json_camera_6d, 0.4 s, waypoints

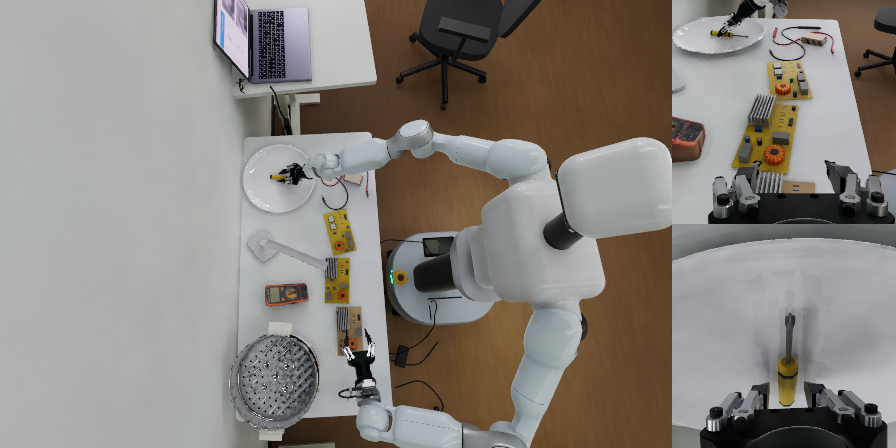R -248 -205 1521, -76 5 65, -13 97 -23, 35. L 72 387 1235, -11 -65 75, 99 -14 3, 61. Camera 1452, 0 -23 -97
{"right": {"position": [-0.248, -0.205, 1.521], "rotation": [0.638, 0.254, 0.727, -0.127, 0.966, -0.226], "gripper": 0.035}, "left": {"position": [0.072, 0.387, 1.235], "rotation": [-0.086, -0.743, -0.664, 0.990, -0.139, 0.028], "gripper": 0.061}}

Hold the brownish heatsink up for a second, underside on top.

{"right": {"position": [-0.211, -0.215, 1.469], "rotation": [0.624, 0.330, 0.708, -0.162, 0.941, -0.296], "gripper": 0.037}, "left": {"position": [0.072, 0.387, 1.235], "rotation": [-0.085, -0.743, -0.664, 0.990, -0.139, 0.029], "gripper": 0.062}}
